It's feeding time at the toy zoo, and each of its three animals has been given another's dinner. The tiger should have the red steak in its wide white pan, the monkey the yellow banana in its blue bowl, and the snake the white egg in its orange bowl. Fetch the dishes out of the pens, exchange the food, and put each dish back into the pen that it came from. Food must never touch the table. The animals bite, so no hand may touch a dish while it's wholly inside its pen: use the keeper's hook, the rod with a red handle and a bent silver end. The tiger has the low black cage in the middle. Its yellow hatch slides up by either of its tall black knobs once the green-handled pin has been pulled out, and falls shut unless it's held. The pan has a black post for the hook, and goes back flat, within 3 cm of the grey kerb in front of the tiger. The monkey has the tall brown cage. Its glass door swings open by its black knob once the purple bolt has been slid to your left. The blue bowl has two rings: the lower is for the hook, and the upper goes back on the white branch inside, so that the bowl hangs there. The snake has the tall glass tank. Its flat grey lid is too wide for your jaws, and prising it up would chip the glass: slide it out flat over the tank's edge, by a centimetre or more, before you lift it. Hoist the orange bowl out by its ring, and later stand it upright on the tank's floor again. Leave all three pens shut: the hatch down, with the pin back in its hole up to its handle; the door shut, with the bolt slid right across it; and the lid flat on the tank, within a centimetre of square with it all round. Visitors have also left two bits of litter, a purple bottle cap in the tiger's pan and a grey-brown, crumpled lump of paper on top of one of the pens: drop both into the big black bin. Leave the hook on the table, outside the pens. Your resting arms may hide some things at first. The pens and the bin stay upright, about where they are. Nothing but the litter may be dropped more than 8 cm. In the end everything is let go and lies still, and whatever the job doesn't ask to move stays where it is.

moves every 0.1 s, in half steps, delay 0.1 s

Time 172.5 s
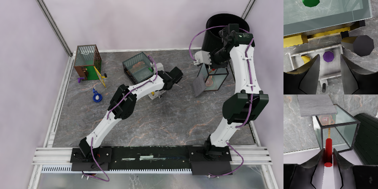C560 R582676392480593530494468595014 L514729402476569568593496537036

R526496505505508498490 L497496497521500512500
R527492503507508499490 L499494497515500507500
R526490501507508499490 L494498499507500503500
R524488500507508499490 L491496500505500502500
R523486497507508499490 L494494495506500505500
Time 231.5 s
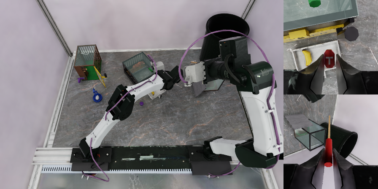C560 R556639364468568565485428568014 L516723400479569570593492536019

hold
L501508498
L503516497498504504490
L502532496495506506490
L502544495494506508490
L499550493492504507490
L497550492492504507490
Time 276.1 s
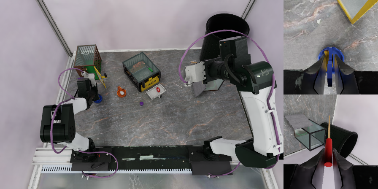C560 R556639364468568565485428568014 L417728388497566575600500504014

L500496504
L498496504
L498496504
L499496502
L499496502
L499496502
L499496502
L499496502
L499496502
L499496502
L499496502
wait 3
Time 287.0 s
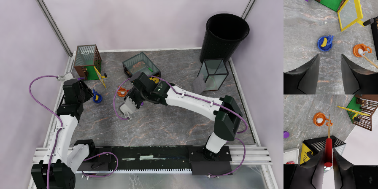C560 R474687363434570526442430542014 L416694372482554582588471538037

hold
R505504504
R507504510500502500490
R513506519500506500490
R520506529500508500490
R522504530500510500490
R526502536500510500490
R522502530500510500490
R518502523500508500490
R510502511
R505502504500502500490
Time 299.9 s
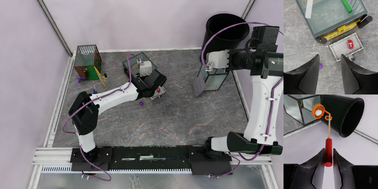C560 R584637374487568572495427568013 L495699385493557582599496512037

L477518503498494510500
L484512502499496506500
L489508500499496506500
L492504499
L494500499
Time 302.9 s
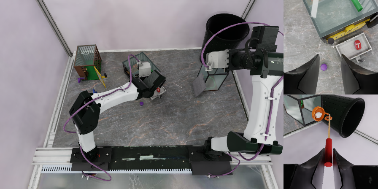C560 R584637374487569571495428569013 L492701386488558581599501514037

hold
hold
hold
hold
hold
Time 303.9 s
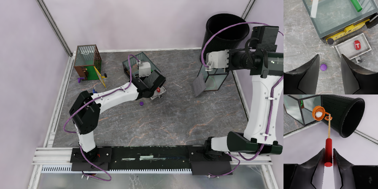C560 R584637374487569571495428569013 L492701386488557581599501514037

hold
hold
hold
hold
hold
hold
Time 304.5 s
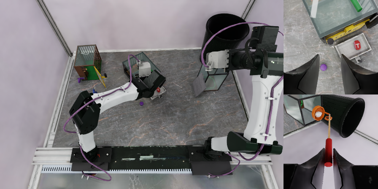C560 R584637374487569571495428569013 L492701386488557581599501514037

hold
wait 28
R499510502496500500490 L499508506
R500518504491500500490 L498514514
R502536514482500501490 L495526531
R503554523474500504490 L491536544
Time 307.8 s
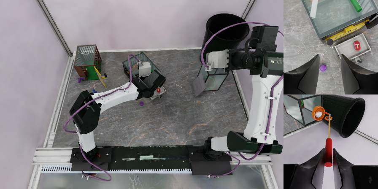C560 R584638375487570571495428570013 L493702387488558581599500515037

R503574528467500505490 L492538547
R504582526467500505490 L495536541
R502556510477500503490 L500524524
R502560505476500505490 L503516512
R501566507474500504490 L501512507
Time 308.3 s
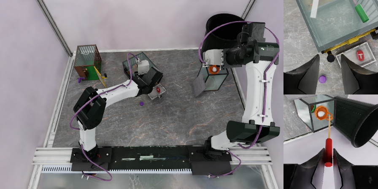C560 R585651381485580558496441580013 L491707394487558581599500516037

R502578514469500506490 L499510506
R503586519467500505490 L497512503
R500560511476500505490 L496512500
R500548504480500504490 L496510498
R499536502485500504490 L496510498
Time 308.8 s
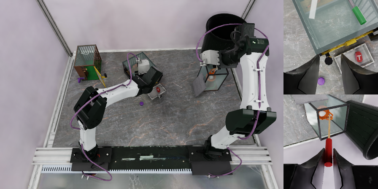C560 R586663386483587546498453588013 L492707395488557581599499515037

R501534503485500504490 L496510498
R498538504483500503490 L496510498
R499534502485500504490 L495510498
R496526498488500503490 L495510498
R497522497489500504490 L495508496
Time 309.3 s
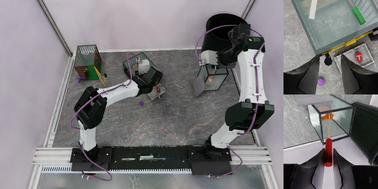C560 R587669388483590540498459591013 L492708395488557581599500514037

R496516494490500502490 L497504497
R496510498493500501490
R497502501495500502490
R498496504497500501490
R497492501
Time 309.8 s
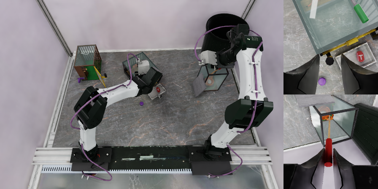C560 R587672390482591538499462592013 L491709395488558581599500514037

R496488498
R495488496
R497488497
R496490494
R496490494
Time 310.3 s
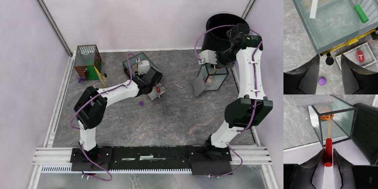C560 R587671390482591538499461592013 L491709395488558581599500514037

R497494492
R497498492
R497502492
R496504494
R497502497
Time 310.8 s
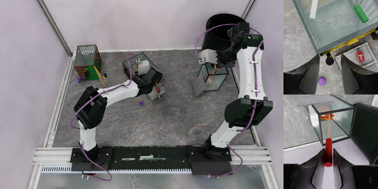C560 R587670389482591538499462592013 L491709395488558581599500514037

hold
hold
hold
hold
R499502502 L498500499500500500462
R498506504 L498500499500500500462
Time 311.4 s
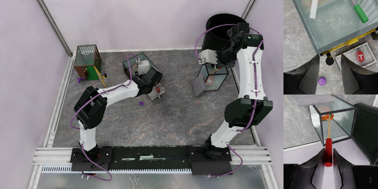C560 R587670389482591537499462592013 L491709395488558581599500514031

R497512507497498501490 L500500500500500500476
R496520509495498502490 L498500499502500501486
R498526510493498501490 L498500499502500501486
R498526510493498501490 L498500499502500501486
R499520508
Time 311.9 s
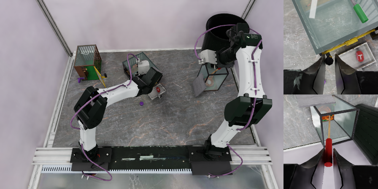C560 R587673390482592535499465594013 L491709395488558581599500514015

R498514505
R498510505
R498510505
R498510505 L498482499
R498510504 L498466499499498502490
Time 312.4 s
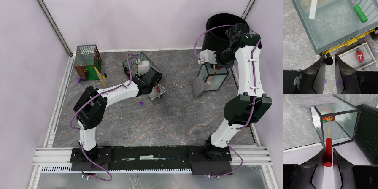C560 R587673391482592534499465594014 L492709395489557581599500514015

R498510504 L498464499
R498510504 L496452498
R497510503 L496444498
R497508501 L496440498
R498504499 L496438498
L496440498
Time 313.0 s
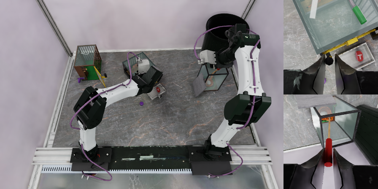C560 R587674391482592534499465594014 L491707395488558581599500515015

L496438498
L496436498
L496436498
L498440499
L499444502
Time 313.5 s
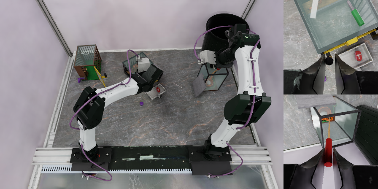C560 R587674391482592534498465594014 L491703395488558580599501515015

L500448500
L499452502
L499454502
L499456502
L499456502
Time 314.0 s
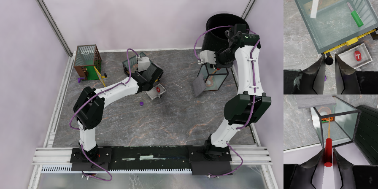C560 R587674391482592534498465594014 L491702395487558580599501515015

L500460500
L498470499
L498480499
L498490499
L500494500
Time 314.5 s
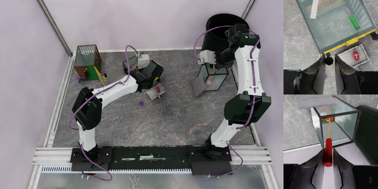C560 R587674391481592534498465594013 L491698395488558581599500515015

L499498502
hold
R500500500
R500502500
hold
R499502502499500502490
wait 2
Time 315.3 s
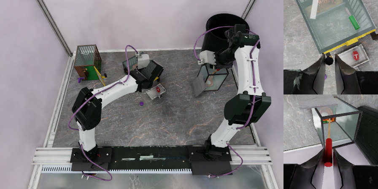C560 R587675391481592533498466594014 L491698395488558581599500515015

R497498503
R494500504
R487502505498496499490
R480504506
R478504505498494499490
R478502505498494499490
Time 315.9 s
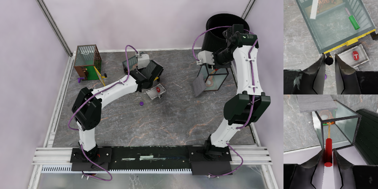C560 R584675391480592532496466594014 L491697395488558581599500515015

R487500505
R493492501503498499490
R496482498505500498490
R500476496507500499490
R501472494510500498490
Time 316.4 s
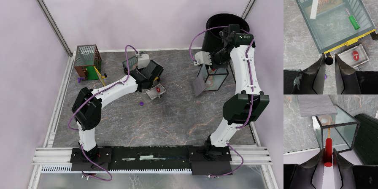C560 R581676391479593531493467594014 L491697395488558581599500515015

R502472495510500498490
R502472495509502500490
R502474496507502499490
R502478496507502499490
R503478497507502499490
R503478497507502499490
R503480499507500499490
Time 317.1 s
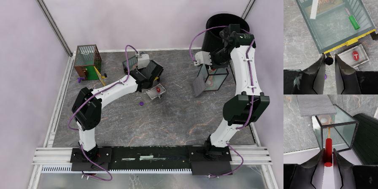C560 R581674391479592532493466594014 L491697395488558581599500515015

R503482499
R502488501
R502492501
R503498503
hold
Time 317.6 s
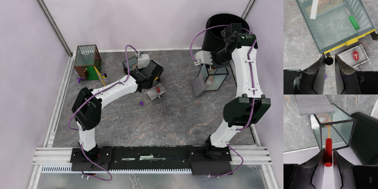C560 R581672390479591535493463593014 L491697395488558581599500515015

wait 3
R505498498500502500490
R511492494503504499490
R518480488507506499490
R523468482510508498490
R523448473517508497490
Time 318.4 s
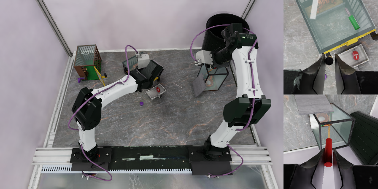C560 R582670390480591537494461592014 L491697395488558581599500515015

R517436466521508496490
R507426459526504496490
R504422456526504496490
R499424458530504496490
R496426461532502497490
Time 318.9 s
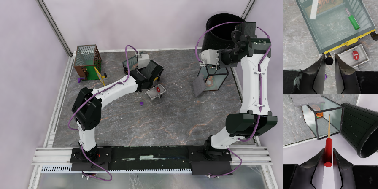C560 R583656383482584551495447585013 L491697395488558581599500515015

R471450461530500501490
R450472460527496503490
R450496475519498506490
R443508481516496507490
R446518484515498507490
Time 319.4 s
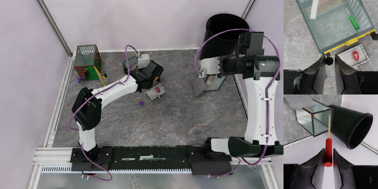C560 R575645371479572566491432572014 L491697395488558581599500515015

R437528478515498507490
R431524473516496507490
R432516476520496509490
R432516480519498511490
R455514497514502508490
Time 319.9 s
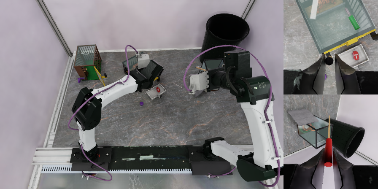C560 R560650361468566568486425565013 L491697395488558581599500515015

R455526502513502510490
R455536502515500511490
R443552496517496510490
R436560491518492513490
R443552494522496514490
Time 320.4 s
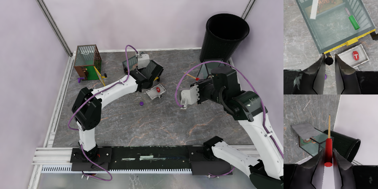C560 R549659354459561568481421559014 L491697395488558581599500515015

R449554497521498516490
R462534507518502514490
R459536508516502514490
R456538505518500514490
R448554494518496514490
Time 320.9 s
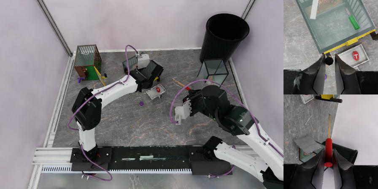C560 R541669349450552569481416550014 L491697395488558581599500515015

R456544496514498513490
R461542500514500513490
R462542501515498515490
R457560494515494515490
R467544496512496512490
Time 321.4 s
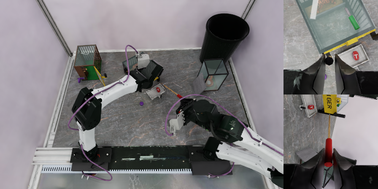C560 R534679345443548567479413544014 L491697395488558581599500515015

R470544499514494513490
R472546503514494513490
R472560498515490511490
R472566503509490504490
R474554510505492502490
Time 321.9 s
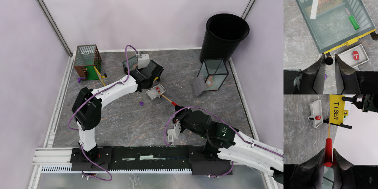C560 R529694342436544563476411538013 L491697395488558581599500515015

R476542515503494503490
R477538516501496503490
R483532514
R487528514498500499490
R489524515
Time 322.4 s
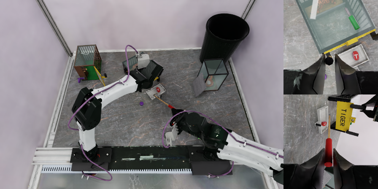C560 R527700343434545560474411538013 L491697395488558581599500515015

R493524516496502498490
R494526517497502497490
R495528515495502496490
R495526515
R496520514497504497490
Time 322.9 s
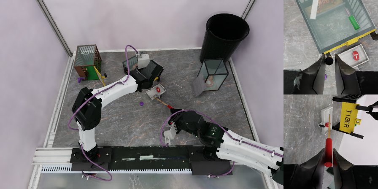C560 R526705344436550558471414542013 L491697395488558581599500515015

R497516512
R496512509
R496506509
R496502509
R498502510
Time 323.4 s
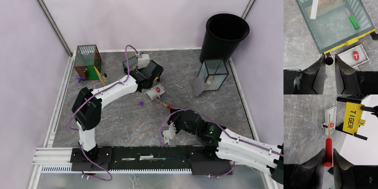C560 R526706345437552558469415543013 L491697395488558581599500515015

R498504510
R499504508
R502506505
R505506504
R505504502
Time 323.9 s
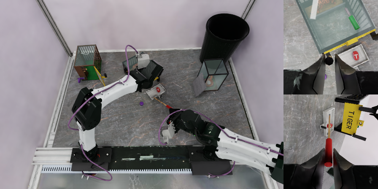C560 R525706345437551558471414542014 L491697395488558581599500515015

R504502502
hold
hold
hold
hold
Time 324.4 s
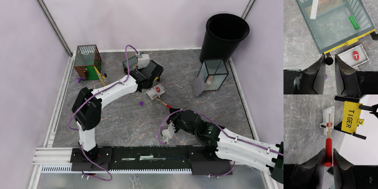C560 R525706346438550560471414542013 L491697395488558581599500515015

hold
R508506497495498496490
R514510498494496493490
R523510502494492493490
R523506502496488494490
R514504498496486494490
R506506492498486495490
R501508492495486496490
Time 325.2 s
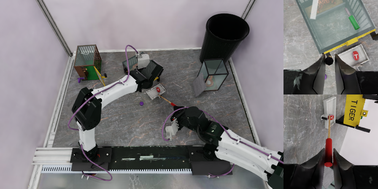C560 R531706349440552560471415544014 L491697395488558581599500515015

R506508496495492496490
R508506497497494497490
R503500493499494497490
R503498493501494498490
R501498492501494498490
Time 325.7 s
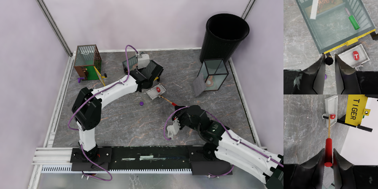C560 R533707349440552560472415545014 L491697395488558581599500515015

R501500494499494497490
R497504492500492496490
R497504492498492495490
R495504491499492497490
R495504491499492497490
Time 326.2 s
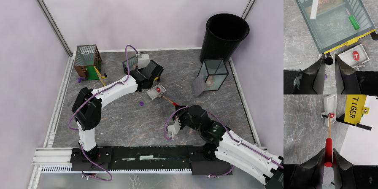C560 R533706350440552561472415545014 L491697395488558581599500515015

R497502492499494497490
R498500495
hold
hold
R497496501
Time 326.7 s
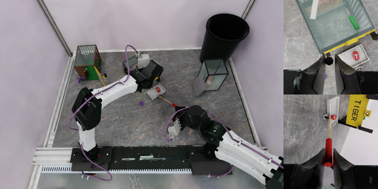C560 R533707348439554558469416545014 L491697395488558581599500515015

R497494501
R497494501
R497494501
R499494502
R499494502
R499494502
R497494501
R499496502
R499494502
R499496502
R499496502
R499496502
R499496502
R497496501
R499496502
R499496502
R499502502498500499490
R498508499496498498490
R498512499495498496490
R498518499494500495490
R491508509498500499490
R483494519503500503490
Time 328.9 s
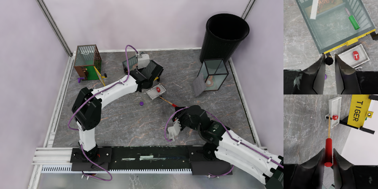C560 R533709349440556558468418547013 L491697395488558581599500515015

R474494528504502506490
R467498534505504504490
R464502536506504505490
R463504538508504506490
R467508535508502506490
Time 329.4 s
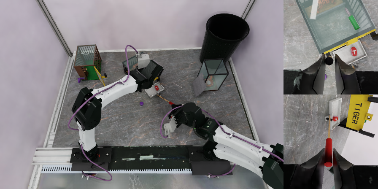C560 R528710354440554559469417546013 L491697395488558581599500515015

R468510536509500504490
R473514536509500504490
R477518538509498504490
R475518537511498505490
R474520534509496504490
